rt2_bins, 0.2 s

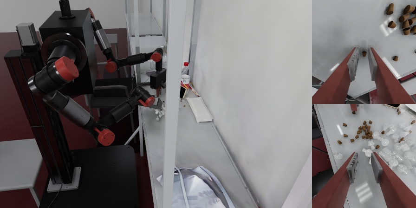R 378 75 45, 32 58 -75, 88 -48 0, 22. L 441 255 29, 1 0 -100, -66 -75 0, 16. Camera 218 -1068 844, 13 82 -56, 99 -15 0

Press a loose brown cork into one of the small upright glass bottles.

0 122 134 130 128 128 128 173 128 128 128 128 128 128 200
